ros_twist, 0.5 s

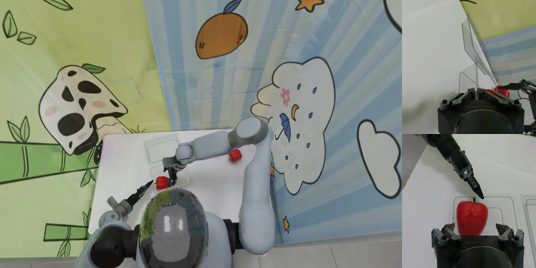R 335 124 90, -10 44 -89, 97 24 0, 85. L 334 208 57, 74 -58 -34, 11 -41 91, 7. Camera -44 -47 1294, 48 -3 -88, -5 -100 0

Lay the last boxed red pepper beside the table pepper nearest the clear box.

right_twist: {linear: {x: -0.008, y: 0.027, z: -0.052}, angular: {x: 0.00, y: 0.01, z: 0.00}}
right_gripper: {position: 0.085}
left_twist: {linear: {x: 0.000, y: 0.000, z: 0.000}, angular: {x: 0.00, y: 0.00, z: 0.00}}
left_gripper: {position: 0.000}
